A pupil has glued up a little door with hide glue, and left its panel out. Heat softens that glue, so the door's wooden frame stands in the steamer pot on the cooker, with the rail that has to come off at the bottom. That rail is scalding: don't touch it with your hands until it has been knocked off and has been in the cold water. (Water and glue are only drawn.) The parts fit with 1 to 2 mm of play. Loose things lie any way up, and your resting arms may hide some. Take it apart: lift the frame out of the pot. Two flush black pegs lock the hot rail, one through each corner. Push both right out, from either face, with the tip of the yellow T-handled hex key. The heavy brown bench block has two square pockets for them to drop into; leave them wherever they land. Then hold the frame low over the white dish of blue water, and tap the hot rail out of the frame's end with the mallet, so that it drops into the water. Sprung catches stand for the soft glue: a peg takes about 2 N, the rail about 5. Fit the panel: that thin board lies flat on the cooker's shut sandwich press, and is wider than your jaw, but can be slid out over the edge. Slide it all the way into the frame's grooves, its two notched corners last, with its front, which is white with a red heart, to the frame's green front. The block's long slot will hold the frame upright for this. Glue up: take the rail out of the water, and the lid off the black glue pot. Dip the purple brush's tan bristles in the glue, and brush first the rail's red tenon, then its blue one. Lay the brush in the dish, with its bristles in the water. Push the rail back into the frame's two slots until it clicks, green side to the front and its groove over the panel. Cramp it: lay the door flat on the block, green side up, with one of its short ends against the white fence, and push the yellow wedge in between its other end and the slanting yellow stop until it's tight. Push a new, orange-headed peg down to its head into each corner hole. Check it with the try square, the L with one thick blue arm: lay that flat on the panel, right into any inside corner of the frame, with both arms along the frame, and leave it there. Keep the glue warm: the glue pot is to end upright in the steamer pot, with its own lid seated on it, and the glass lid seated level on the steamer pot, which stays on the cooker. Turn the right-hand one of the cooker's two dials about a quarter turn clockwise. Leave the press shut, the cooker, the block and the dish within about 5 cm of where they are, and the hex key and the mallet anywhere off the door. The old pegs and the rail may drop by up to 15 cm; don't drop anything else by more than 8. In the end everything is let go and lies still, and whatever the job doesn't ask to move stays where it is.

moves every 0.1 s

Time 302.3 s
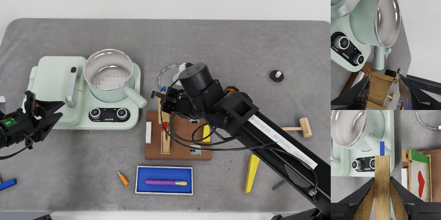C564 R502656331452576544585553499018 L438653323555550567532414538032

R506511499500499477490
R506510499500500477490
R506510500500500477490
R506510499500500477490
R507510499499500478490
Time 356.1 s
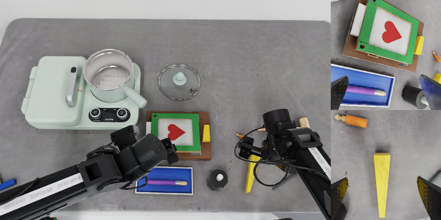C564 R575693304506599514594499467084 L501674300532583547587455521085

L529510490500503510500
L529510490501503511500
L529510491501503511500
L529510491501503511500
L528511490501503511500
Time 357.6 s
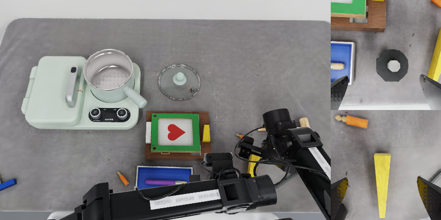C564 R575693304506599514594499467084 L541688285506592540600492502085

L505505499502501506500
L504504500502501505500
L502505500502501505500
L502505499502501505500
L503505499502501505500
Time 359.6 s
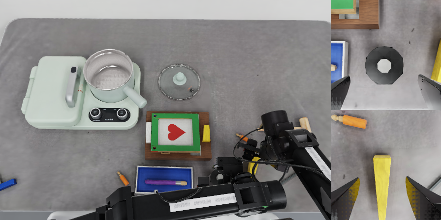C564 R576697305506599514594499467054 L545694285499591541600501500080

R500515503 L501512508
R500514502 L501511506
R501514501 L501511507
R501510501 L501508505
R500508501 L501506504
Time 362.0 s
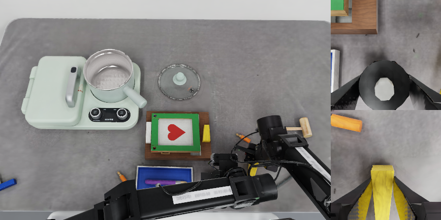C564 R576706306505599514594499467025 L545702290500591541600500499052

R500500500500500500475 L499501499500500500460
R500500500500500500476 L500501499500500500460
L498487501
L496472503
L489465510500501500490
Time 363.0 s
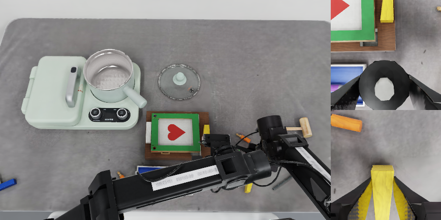C564 R576706306505599514594499467025 L535686297499593538600501498052

R499492501 L474477525
R498483501 L476480525499503499490
R497477503 L476480524499503498490
R498485501 L484485516
R495488504499499500490 L484485516500502498490
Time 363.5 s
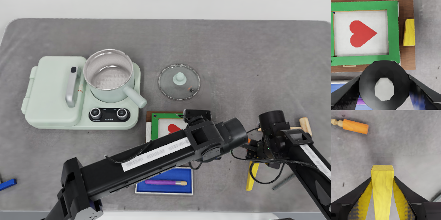C564 R575699307505599514595500468025 L524679307501593536600500496052

R491486510 L482485519500503499490
R489482514500498500490 L476481525500503498490
R493488508 L482485518
R490491512500499500490 L483487517
R484491518500498500490 L481487518501503498490
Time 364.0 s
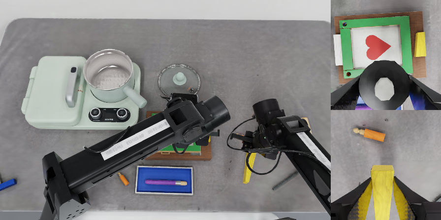C564 R570694313504599514596500472025 L515673316503594534600499493052

R480489524501497500490 L474483525501503498490
R487492516 L482485519502502498490
R487494517500498499490 L484488517502503498490
R483493522500498499490 L481488519502504498490
R478492527501497499490 L474485527502503498490
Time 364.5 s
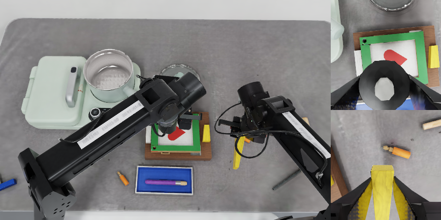C564 R561690323502599514597501477025 L504669326505594534599498490052

R487495517 L482488520503502498490
R487497517500498499490 L484489517503503498490
R483497522500497498490 L482488520503504497490
R478496528500496499490 L474488527503503497490
R486498517 L483490520503502498490
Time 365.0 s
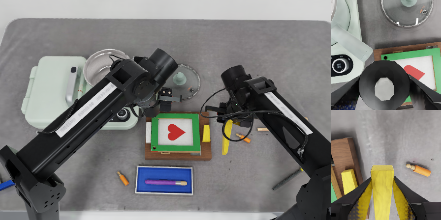C564 R552688333502599515599501483025 L493665336507593535599497488052

R487500517500498499490 L485491518504503498490
R482500521500497499490 L482491521504504497490
R477501527501496499490 L474489529505503498490
R486501517 L482491521504503498490
R487503516500498499490 L485492519505504498490
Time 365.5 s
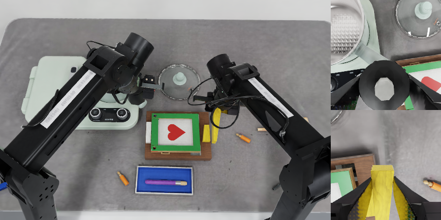C564 R544689342501599515599501487025 L483664345508592537599497484052

R484504521500497499490 L483492523506504497490
R479507525500496499490 L475492529507503498490
R487505516500497499490 L482492521505503499490
R490507511 L484493520505504499490
R489510513500498499490 L482494523506504499490
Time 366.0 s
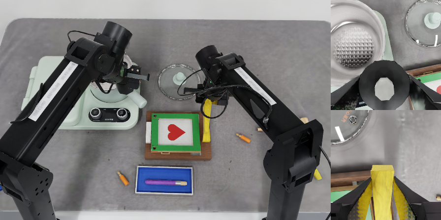C564 R537691350500599515600501491025 L473663353511591541598498480052

R487513514 L477494529507503499490
R491510510500498499490 L483495523506502499490
R496504505 L489495519505503499490
R499501503 L492494517506504498490
R500501502 L490494518506503499490
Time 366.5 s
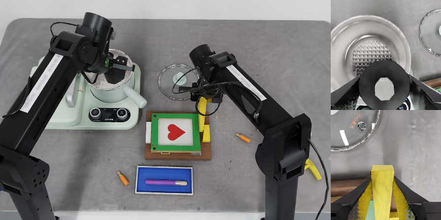C564 R534694353500599515600501493025 L464664362511589545597500477052

R500502502 L491494516505502499490
R500502502 L494495513504502499490
R500502502 L496494511504502498490
R500501502 L497493511505502498490
L498493511505501498490
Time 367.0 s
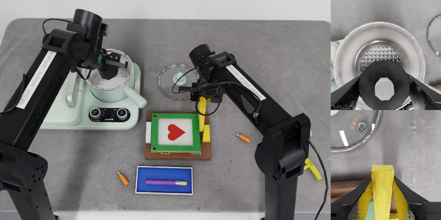C564 R534694353501599515600500494025 L459664366511588547597501476052

L498493511504501499490
L497494510504501499490
L498494508503501499490
L501493506504501498490
L503494505503501498490
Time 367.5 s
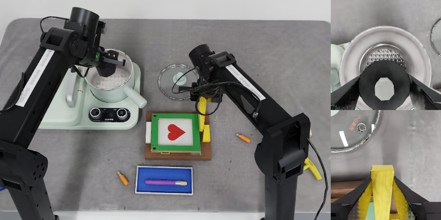C564 R534694353501599515600500494025 L458664368510587548597502476052

L503494504503501498490
L502493504503501498490
L502493504503501498490
L502494503503500498490
L501495502
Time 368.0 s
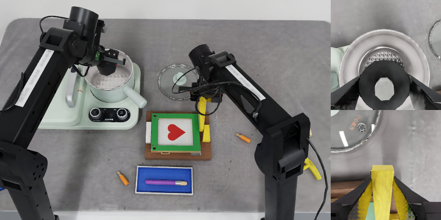C564 R534694353501599515600500494025 L458663369512586550597501475052

L501497501
hold
hold
hold
hold
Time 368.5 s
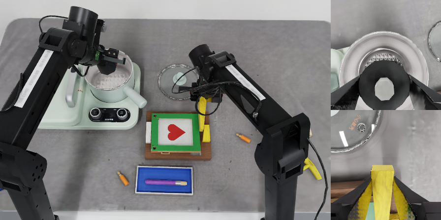C564 R534694353501599515600500494025 L458663369512586550597501475052

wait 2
R500503499
R500506499
R500508499
R500505499
R500505498
R500507498499500500490
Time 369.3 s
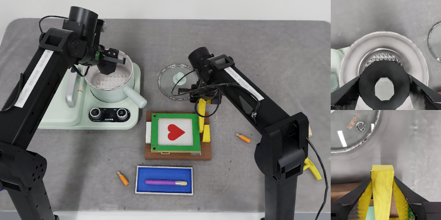C564 R534697353501599515600500494025 L458663369512586550597501475052

R500507498
R500505496
R500505493
R500502494
R500502491
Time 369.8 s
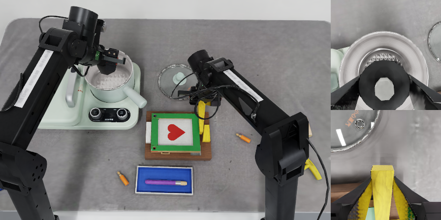C564 R534698352501599516600500494025 L458663369512586550597501475052

R500503489
R499503489
R499503489
R499503487
R499503487
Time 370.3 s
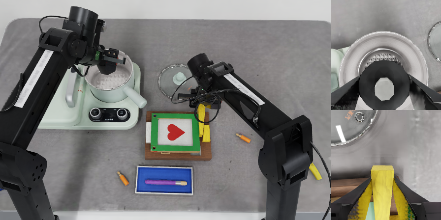C564 R534698350501599517600500494025 L459663369512586550597501475052

R499503487497500500490
R499504486497500500490
R499504487497500501490
R500504487497501501490
R500504486497501501490
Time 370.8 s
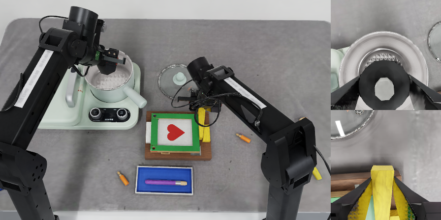C564 R534698347501598518600500494025 L459663369512586550597501475052

R500504487496500500490
R499504487496500500490
R499504485496500500490
R499504483496500501490
R500500500500500500490
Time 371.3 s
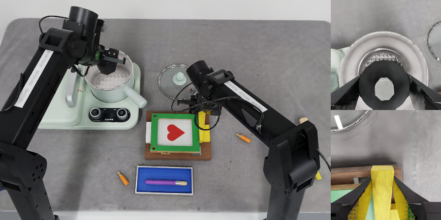C564 R534698345502598518600499494025 L459663369512586550597501475052

R500500500
hold
hold
hold
R501501496
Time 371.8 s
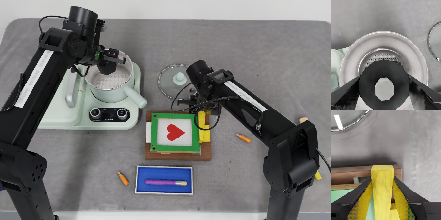C564 R534698345502598518600499494025 L459663369512586550597501475052

R501501493499499501490
R501501491
R501501490
R500501490
R501501489
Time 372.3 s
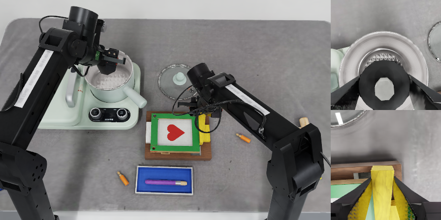C564 R534698343501598519600500495025 L459663369512586550597501475052

R501502488
R501503486497500500490
R501503483496499500490
R501503481495499500490
R501504479494499500490
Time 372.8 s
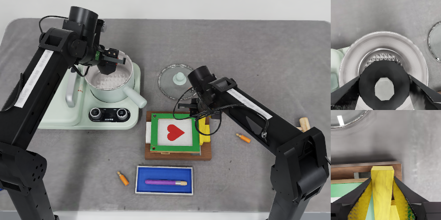C564 R534698343500597524600501494025 L459663369512586550597501475052

R501504476493500500490
R501505474492500500490
R501506472491499500490
R500507472491498500490
R499507473490498500490
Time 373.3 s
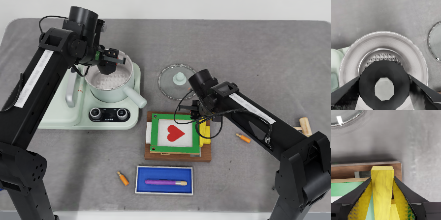C564 R534698341500597526600502492025 L459663369512586550597501475052

R499507474490498500490
R499507475489497500490
R499507475489497500490
R499507475489497500490
R499507475489497500490
R499507475489497500490
R499507475489497500490
R499507475489497500514
R499507475489497500508
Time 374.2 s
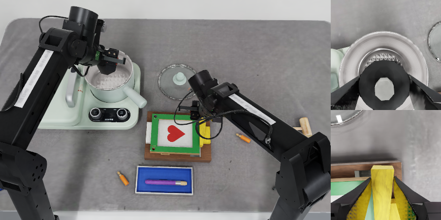C564 R534698339500597523600501493030 L459663369512586550597501475052

R499507476490497500505
R501503493496499500500
R502503497
R502503498
R505493499501498500500 L501510505498500501490
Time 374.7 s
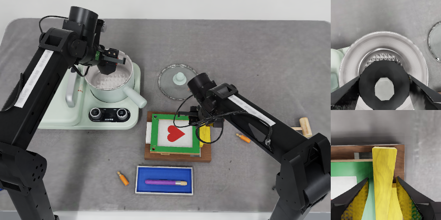C564 R534699335499598517600502495033 L459663369512586550597501475052

R509483498502496500500 L502519509496500501490
R516480498506492502500 L503526511494500502490
R519480505512489504500 L502526511494500502490
R525484505514486505500 L501524509495500502490
R523487508516484506500 L501524508495500501490
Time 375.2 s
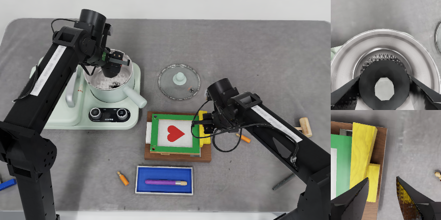C564 R543694328491598520599507512033 L460674373510590543597501475052

R523488507517482507500 L501522507496500501490
R523489508517482506500 L500520505496500501490
R523489507517482506500 L500517504
R523490507517481506500 L500516503
R524492507518481506500 L500516502
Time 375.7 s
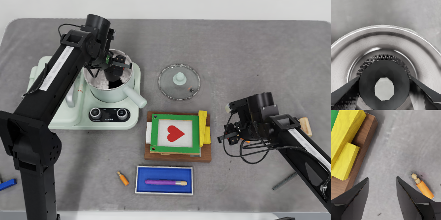C564 R555694324473592530591514539033 L460682375510591540597501475052

R524493507518481505500 L500516501
R524494506518481505500 L500514501
R525495505518481505500 L499514501
R525497504518480504500 L499509501
R526498504518480503500 L499503501
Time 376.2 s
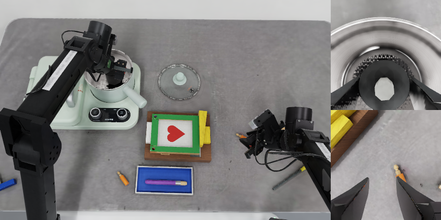C564 R567697321454582535575514565033 L460687375510591540597500475052

R524500503517481503500 L499503499
R521500502515483502500 L499503499
R517500503513486501500 L499503499
R511497506510492499500 L499503499
R511496507510493499500 L499503499
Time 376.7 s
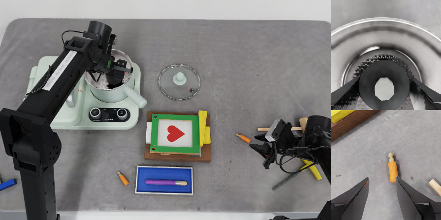C564 R574699318442574534560509580033 L460687375510591540597500475052

R512496507509494499500 L499503499
R512498505508494499500 L499502499
R511497506508495499500 L499502499
R511497506508495499500 L499502499
R511497506508495499500 L499502499
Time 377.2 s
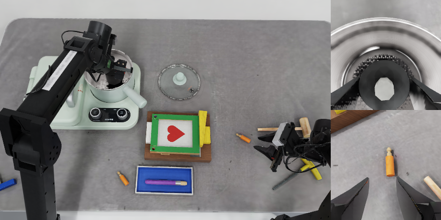C564 R578701317438571534553506585033 L460687375510591540597500475052

R511498505507495498500 L499502499
R509497506506497498500 L499502499
R506496507505499498500 L499502499
R505496507505500498500
R505496507504500498500
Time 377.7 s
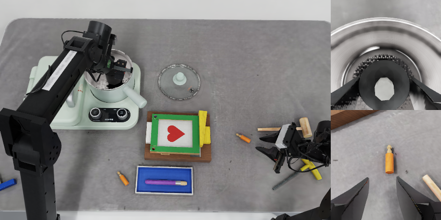C564 R579701317436570533550504587033 L460687375510591540597500475052

R505496507504500498500
R505496507504500498500
R505497506503500498500
R503498504
R501499502
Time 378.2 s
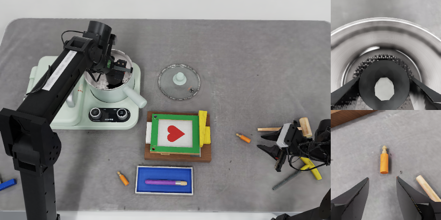C564 R581700318437569535550501587033 L460687375510591540597500475052

hold
hold
hold
hold
R500500500500500500508 L500501499499500501514
R500500500500500500508 L500501499499500501508
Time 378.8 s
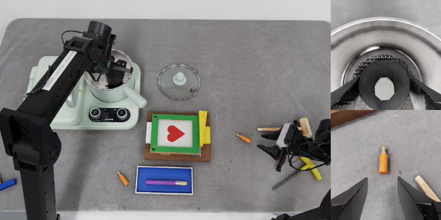C564 R581700318437569535550500587037 L460688374509592539597501475057

R500500500500500500505 L500500500500500500506
L502494504
L502493504
L502493503
R493507505500501499500 L502480501
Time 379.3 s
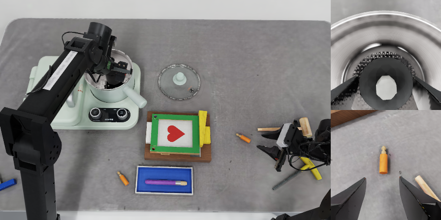C564 R580700319437569535549500587040 L460688374509592539597501475060

R485515509 L502467499
R484519511 L506461496503500499500
R487518511500503500500 L511464492504500499500
R494511507 L509478494503500499500
R496509505 L515482497504500499500
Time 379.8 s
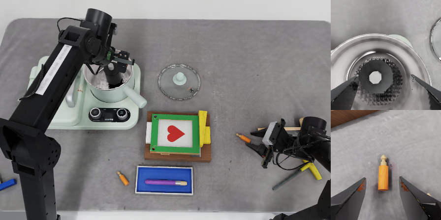C564 R574706323438569537550499586040 L463673373511589544597501474060

R494511504 L523483498505499499500
R493512504 L528480498506499498500
R497507503 L531483499507499497500
R500504501 L533487501508498498500
R501503499 L537490501508498498500
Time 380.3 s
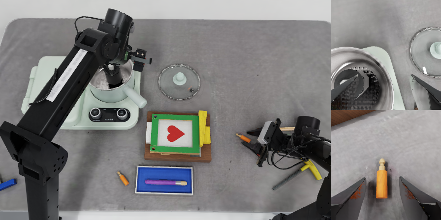C564 R572709324438569537551499586040 L478666372513584552596501473060

R501503499 L524494501505498498500
R501503499 L522501503505498498500
R501503499 L527509504506497498500
R501502499 L536513502507498498500
L525509502505499498500
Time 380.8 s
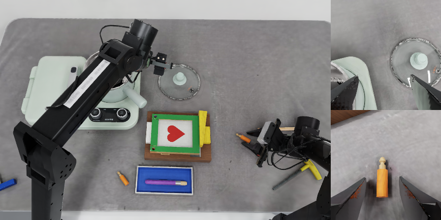C564 R572709324438570537551499586040 L492667372516579560596501474060

L520513503505498499500
L522520504505498499500
L529526502506498498500
L522518501504499498500
L518518503504498498500
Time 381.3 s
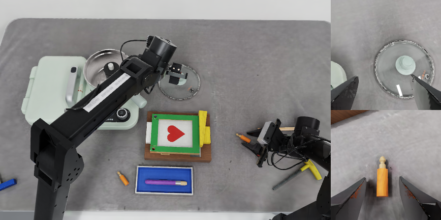C564 R572710324438570537551500586040 L502676372517574565597501474060

L519523504505498499500
L523531502505498499500
L519524500504499499500
L514517503504498498500
L511515504503498499500
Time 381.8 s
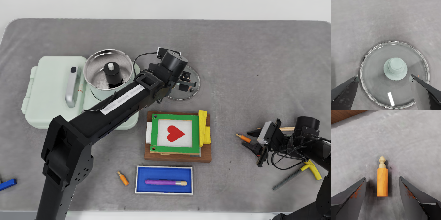C564 R572710324438570537551500586040 L511685373517569570597501475060

L511518502502499499500
L510517500
L508513501502499500500
L506511501
L505510500501498500500
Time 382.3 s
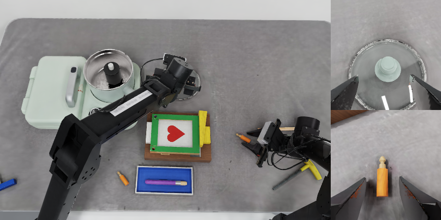C564 R572710324438570537551500586040 L515691373518568571597501475060

L504510500
L504510500501499500500
L504511500
L503508500
L501506500
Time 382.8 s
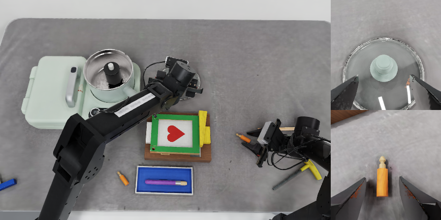C564 R572710324438570537551500586040 L516693373518567572597501475060

L500505500
L500505500
L500505500
L500504500
hold
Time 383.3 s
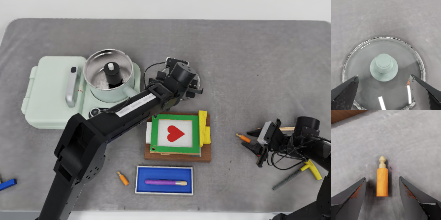C564 R572710324438570537551500586040 L516694373517567572597501476060

hold
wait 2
L502507508501500499500
L503512515
L502510514
L503505512
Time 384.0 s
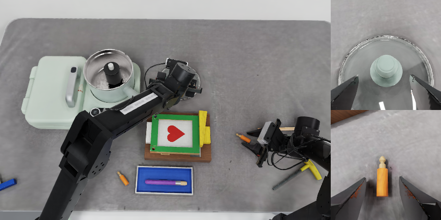C564 R572710324438570537551500586040 L517699376516567573597501477060

L505503512
L504505511
L502504508
L503502506
L504501506
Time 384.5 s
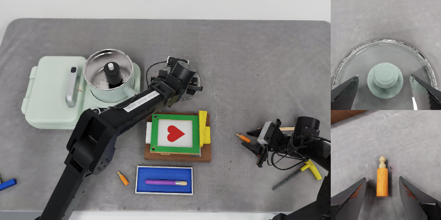C564 R572710324438570537551500586040 L518702380517566573597501477060

L503503507
L502503507
L502503507
L502501504
L501499502
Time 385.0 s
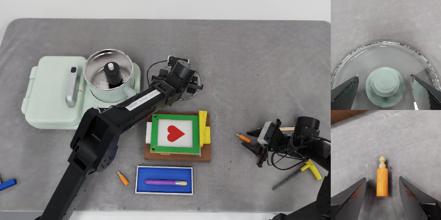C564 R572710324438570537551500586040 L518704382517566573597501477060

L501498501
L502498501
L502498501
L501499501
hold
hold
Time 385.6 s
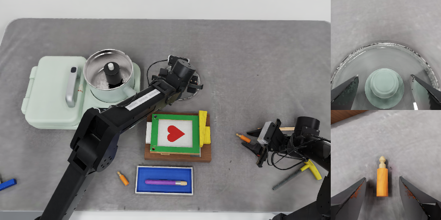C564 R572710324438570537551500586040 L519703383517566573597501476060

hold
hold
R499500500500500500460 L500500500500500500460
R499500500500500500460 L500500500500500500460
R500500500500500500475 L500500500500500500460
